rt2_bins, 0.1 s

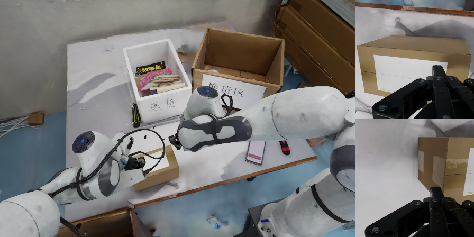R 371 -55 164, -2 27 -96, -7 96 27, 1. L 302 129 177, 3 -31 -95, -7 95 -31, 0. Camera -38 62 1032, 53 -15 -84, -27 -96 0

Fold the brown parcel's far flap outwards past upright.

0 128 128 128 128 128 128 255 128 128 128 128 128 128 254
